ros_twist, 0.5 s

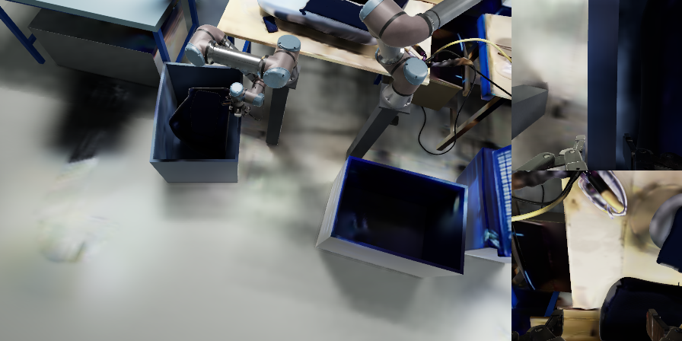R 373 -369 1140, 47 0 -88, 2 100 1, 87. L -76 539 355, 12 -2 -99, -20 98 -4, 43. Camera -1162 218 2044, 39 7 -92, 24 -97 3

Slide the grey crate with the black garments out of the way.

right_twist: {linear: {x: 0.000, y: 0.000, z: 0.000}, angular: {x: 0.00, y: 0.00, z: 0.00}}
right_gripper: {position: 0.088}
left_twist: {linear: {x: 0.005, y: 0.001, z: 0.000}, angular: {x: 0.00, y: 0.00, z: 0.00}}
left_gripper: {position: 0.044}
